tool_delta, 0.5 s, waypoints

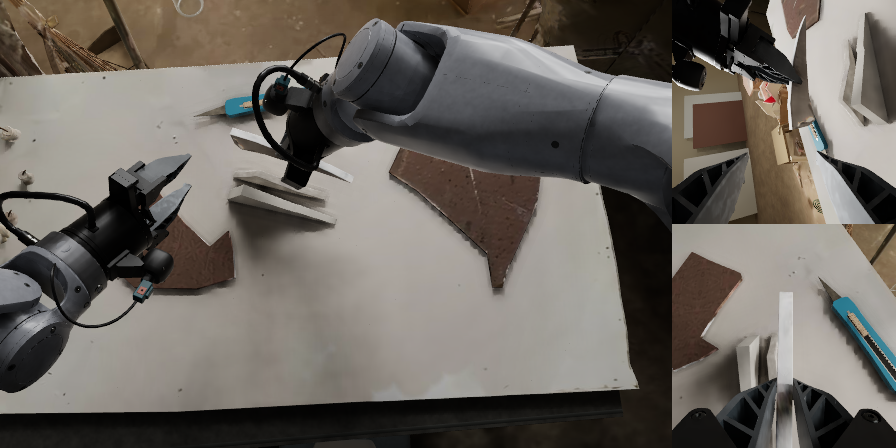R -77 753 288, -50 86 7, 31 10 95, 9. L -187 691 237, 52 42 75, -19 91 -38, 50. Camera 850, -1 97 25, 100 1 0

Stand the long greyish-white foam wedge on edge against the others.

R500503517494498488491 L496500498500499500501
